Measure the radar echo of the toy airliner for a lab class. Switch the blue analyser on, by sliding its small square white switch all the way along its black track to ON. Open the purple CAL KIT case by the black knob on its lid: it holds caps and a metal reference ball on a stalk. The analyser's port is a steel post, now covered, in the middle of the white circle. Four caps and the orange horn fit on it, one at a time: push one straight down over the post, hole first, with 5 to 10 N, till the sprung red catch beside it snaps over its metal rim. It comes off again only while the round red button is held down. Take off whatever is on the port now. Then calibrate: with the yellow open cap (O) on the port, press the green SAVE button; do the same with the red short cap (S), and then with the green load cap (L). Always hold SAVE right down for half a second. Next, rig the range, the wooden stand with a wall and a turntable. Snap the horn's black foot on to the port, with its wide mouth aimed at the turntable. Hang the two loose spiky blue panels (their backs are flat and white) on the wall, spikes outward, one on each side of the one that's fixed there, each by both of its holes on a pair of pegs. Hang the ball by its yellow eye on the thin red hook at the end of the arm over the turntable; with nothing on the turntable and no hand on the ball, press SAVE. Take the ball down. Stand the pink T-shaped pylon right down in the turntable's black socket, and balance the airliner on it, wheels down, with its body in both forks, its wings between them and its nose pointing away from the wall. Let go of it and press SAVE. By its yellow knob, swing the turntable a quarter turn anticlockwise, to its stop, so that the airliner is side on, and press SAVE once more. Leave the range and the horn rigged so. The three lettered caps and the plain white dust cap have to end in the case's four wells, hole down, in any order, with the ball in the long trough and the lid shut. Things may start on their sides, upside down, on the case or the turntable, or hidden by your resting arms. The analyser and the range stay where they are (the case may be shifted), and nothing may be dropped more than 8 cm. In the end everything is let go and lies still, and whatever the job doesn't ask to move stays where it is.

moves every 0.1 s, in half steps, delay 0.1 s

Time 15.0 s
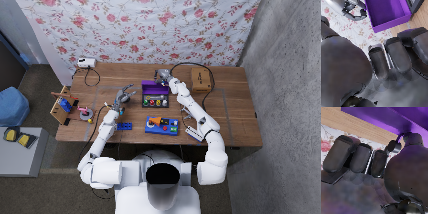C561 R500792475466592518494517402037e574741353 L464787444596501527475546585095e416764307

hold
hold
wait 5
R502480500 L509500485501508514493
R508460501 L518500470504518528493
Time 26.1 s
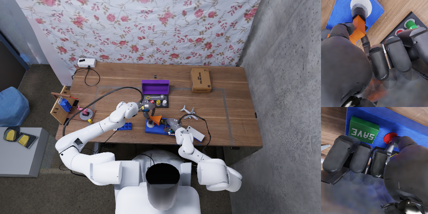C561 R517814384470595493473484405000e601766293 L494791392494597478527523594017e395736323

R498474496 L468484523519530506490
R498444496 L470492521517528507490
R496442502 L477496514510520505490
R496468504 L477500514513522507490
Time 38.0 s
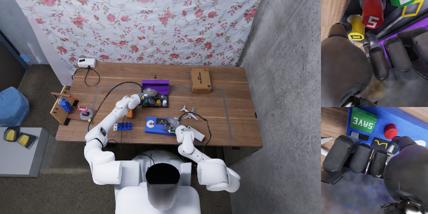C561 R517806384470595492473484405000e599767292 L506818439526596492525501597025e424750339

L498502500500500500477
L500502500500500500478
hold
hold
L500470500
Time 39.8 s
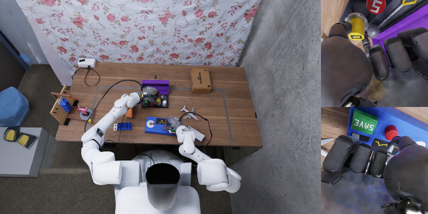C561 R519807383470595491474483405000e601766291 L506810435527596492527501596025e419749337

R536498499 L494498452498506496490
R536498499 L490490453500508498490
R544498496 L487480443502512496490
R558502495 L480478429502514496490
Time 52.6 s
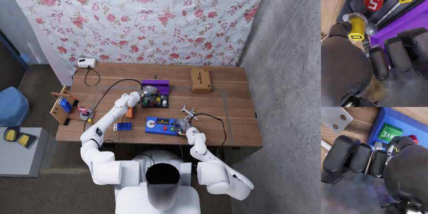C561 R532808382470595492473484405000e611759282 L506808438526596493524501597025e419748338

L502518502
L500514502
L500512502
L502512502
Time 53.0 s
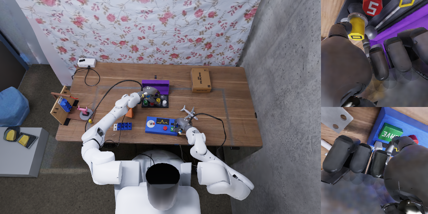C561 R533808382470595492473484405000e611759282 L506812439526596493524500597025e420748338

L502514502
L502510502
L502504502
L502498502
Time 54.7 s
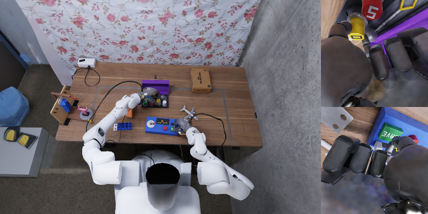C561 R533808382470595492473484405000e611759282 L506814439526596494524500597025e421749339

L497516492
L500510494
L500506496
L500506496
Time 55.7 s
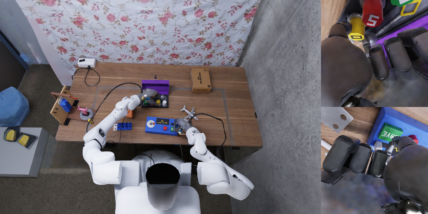C561 R533808382470595492473484405000e611759282 L506817438527596494524499597025e422750338

L500508500
L500504500
hold
hold
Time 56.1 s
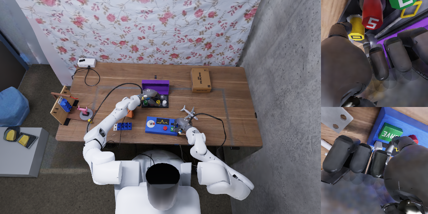C561 R533808382470595492473484405000e611759282 L506818438527596494524499597025e422750338

L502500500500500498514
L500500500
L500502498
L500500500500500500490
L500500500500500500488
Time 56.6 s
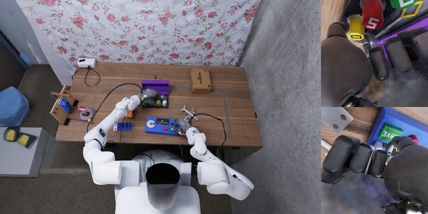C561 R533808382470595492473484405000e611759282 L506818438527596494524499597031e422750338

L500500500500500500494
hold
hold
hold
L500500500500500500523
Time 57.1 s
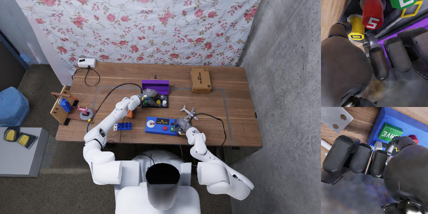C561 R533808382470595492473484405000e611759282 L506818438527596494524499597025e422750338

L500500500500500500523
L500500500500500500512
hold
hold
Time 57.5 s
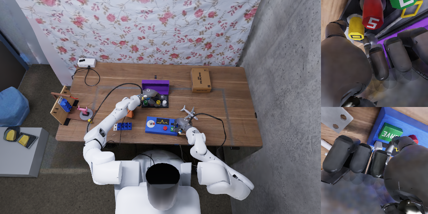C561 R533808382470595492473484405000e611759282 L506818438527596494524499597042e422750338

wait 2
L494482500
L488462501
L482450505
L483448507
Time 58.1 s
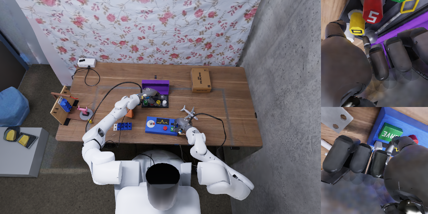C561 R533808382470595492473484405000e611759282 L505814438527596494524499597043e420749338

L468466505
L458482505500500502500
L454496504
L474496502
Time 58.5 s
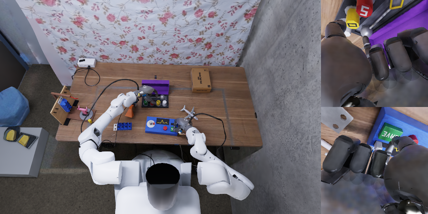C561 R533808382470595492473484405000e611759282 L499808439527596494524500597043e416747337

L478496504500502502500
L480496502
L476496504
L478498502
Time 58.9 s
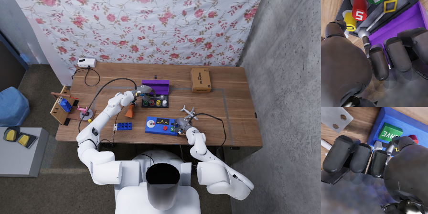C561 R533808382470595492473484405000e611759282 L496808439526596493525500597043e414746337

L480498502500502502500
L480498502
L480496504
L484498503
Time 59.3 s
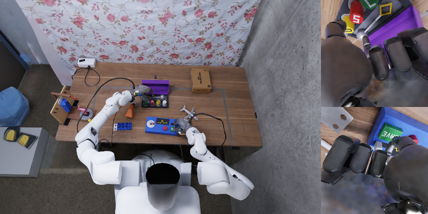C561 R533808382470595492473484405000e611759282 L493807439525596493526500596043e413745337

L490498503
L496498502
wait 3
L502518500
L508538497
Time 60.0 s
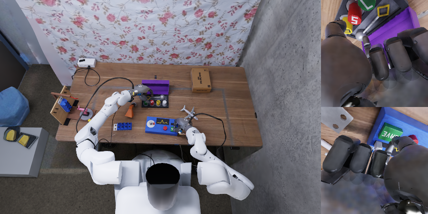C561 R533808382470595492473484405000e611759282 L491807439525597493526500597043e413744337

L513554493
L517556491
L511538491
L507524493
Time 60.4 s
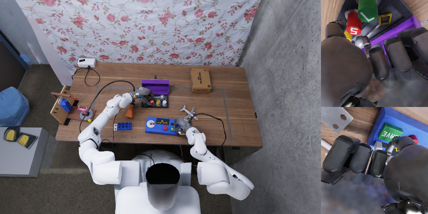C561 R533808382470595492473484405000e611759282 L493815439525597493526500597043e416746338

L506516496
L506514496500500502478
L506506496500500500478
L504504498500500500491
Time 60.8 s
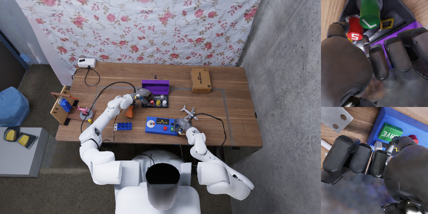C561 R533808382470595492473484405000e611759282 L493818439525597494526500597030e417747338

L504504498
L504504498
L504504498
L502502498498500500477
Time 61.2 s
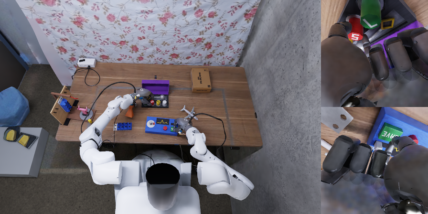C561 R533808382470595492473484405000e611759282 L493818439525597494526500597026e417747338

L502502498498500500477
L502502498500500500477
hold
hold
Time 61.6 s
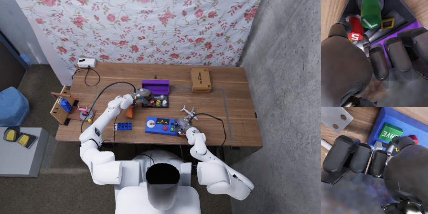C561 R533808382470595492473484405000e611759282 L493818439525597494525500597026e417747338

L500472498
L500442498
L502448500
L498474504
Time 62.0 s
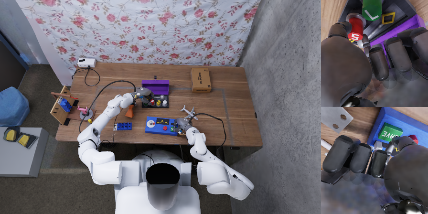C561 R533808382470595492473484405000e611759282 L494813438525597493526500597026e415746337

L496496502
L496498502
L496496502
L496496502
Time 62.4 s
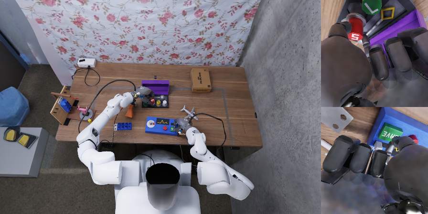C561 R533808382470595492473484405000e611759282 L494811438525597493526500597026e415746336

L498496502
hold
hold
L498490472500504500490
L497480444500508500490
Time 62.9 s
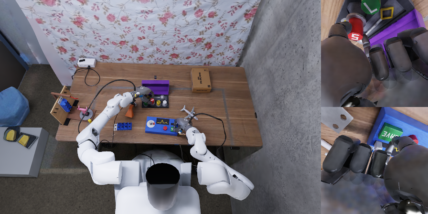C561 R533808382470595492473484405000e611759282 L494811438525597493526500597026e414746336

L496478432500510500490
L498480428500510500490
L498478428500512500490
L498480428500512500490
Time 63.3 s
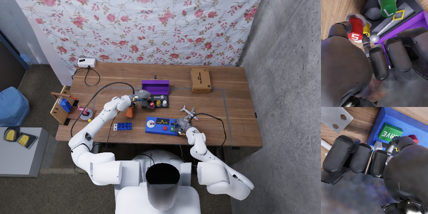C561 R533808382470595492473484405000e611759282 L493806425525597492532500595026e406744328

L498478428500510500490
L498478426500510500490
L498478428500510502490
L498480434500510502490
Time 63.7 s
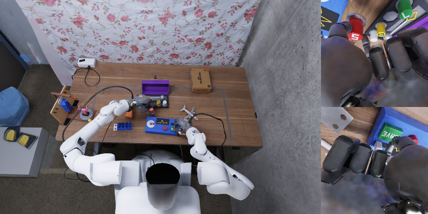C561 R533808382470595492473484405000e611759282 L493801411524597490539500592026e398741321

L499482440500510500490
L498486448500508500490
L499488458500506500490
L499490468
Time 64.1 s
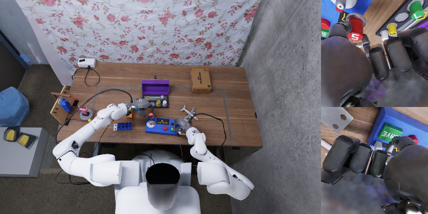C561 R533808382470595492473484405000e611759282 L492798402523597489544500590026e393737316

L500500476500504500490
L500510482
L501512484
L499514484
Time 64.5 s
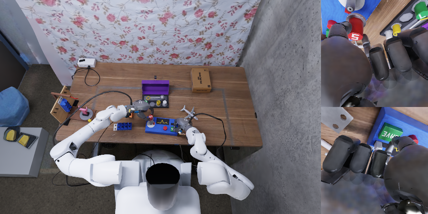C561 R533808382470595492473484405000e611759282 L492797397523597489546500589026e392736314

L501514484500504500490
L501514484
L499512486
L499510490
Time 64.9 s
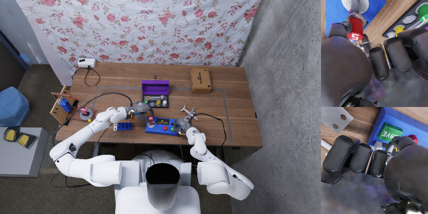C561 R533808382470595492473484405000e611759282 L492799395523597489547499588026e391736313

L501506494
L502504496
L502502498
L502502498
L502502496
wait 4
L502506500
L502512500
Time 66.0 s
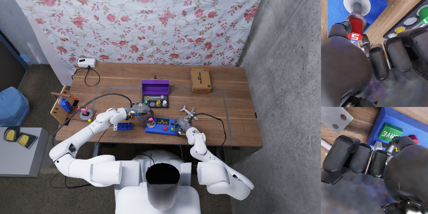C561 R533808382470595492473484405000e611759282 L492800393523597488547500588026e391736312

L502516500
L502510500
L502504500
hold
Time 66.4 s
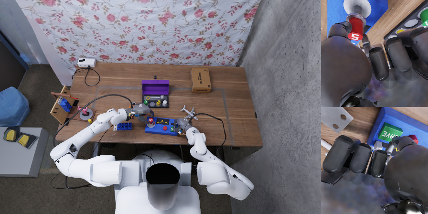C561 R533808382470595492473484405000e611759282 L493802393523597488547500588026e392737313

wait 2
L500506502
L498510502
L500512500
L500512500
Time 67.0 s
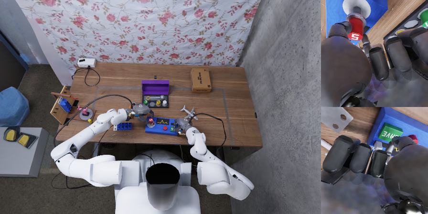C561 R533808382470595492473484405000e611759282 L492803394523597488547500588026e392737313

L500514498
L500500500
L500500500
hold
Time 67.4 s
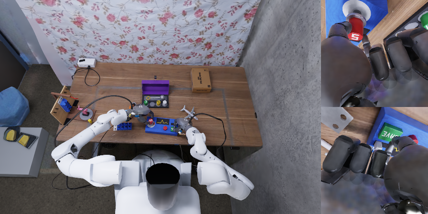C561 R533808382470595492473484405000e611759282 L492805394523597488547500588026e392738313

hold
hold
L500478502
L500458500
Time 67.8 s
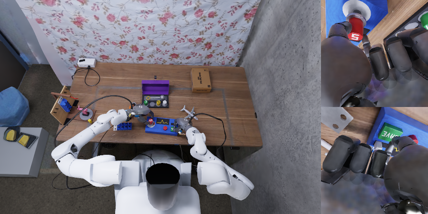C561 R533808382470595492473484405000e611759282 L492804394523597488547500588026e392738313

L500466500
L498486504
L496498502
hold
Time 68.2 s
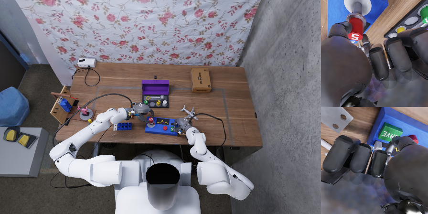C561 R533808382470595492473484405000e611759282 L493800393523597488547500588026e391736313

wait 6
L500506500
L502512500
L502516500
L504512498
L504506498
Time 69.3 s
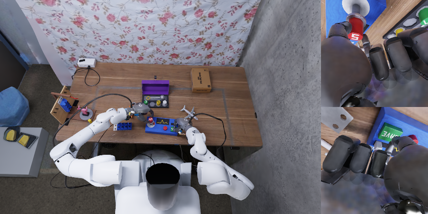C561 R533808382470595492473484405000e611759282 L492801394523597488547500588026e391736313

L504504498
L502504498
L502508498
L502510498
L502512498
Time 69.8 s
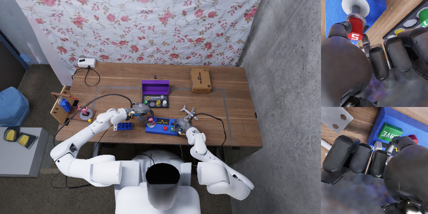C561 R533808382470595492473484405000e611759282 L492802394523597488547500588026e392737313

L502514498
L502516496
L500520498
L500500500
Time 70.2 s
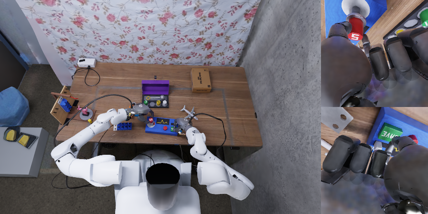C561 R533808382470595492473484405000e611759282 L493803394523597489547499588026e392737313

L500500500500500500490
hold
hold
hold
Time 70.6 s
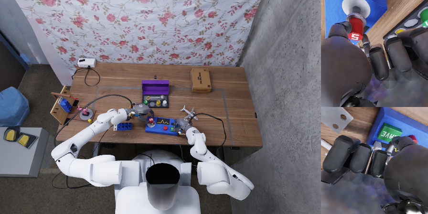C561 R533808382470595492473484405000e611759282 L493803394524597489547498588026e392737313

L500488500
L500476500
L500478502
L498490502
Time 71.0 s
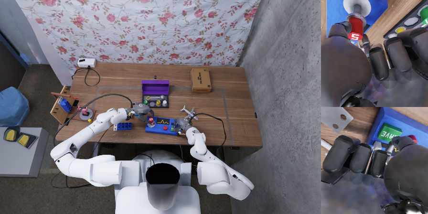C561 R533808382470595492473484405000e611759282 L493801394523597489548499588026e392737313

hold
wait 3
L502504500
L504512500498500500490
L504516498496500500490
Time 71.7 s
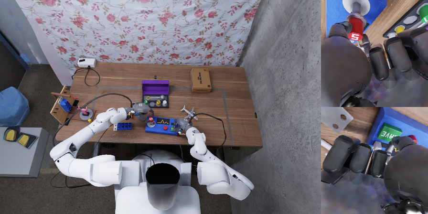C561 R532808382470595492473484405000e611759282 L493800394523597489547498588026e391736313

L504512498
L502504500
hold
hold
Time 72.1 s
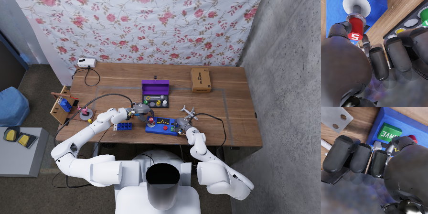C561 R532808382470595492473484405000e611759282 L493802394523596488547500588026e392737314

L504502498
L504506498
L502510498
L500512500
L500512500
L502514498
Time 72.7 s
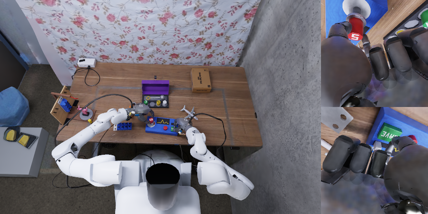C561 R532808382470595492473484405000e611759282 L493803394523596488547500588026e393738314

L500500500
L500500500
hold
hold
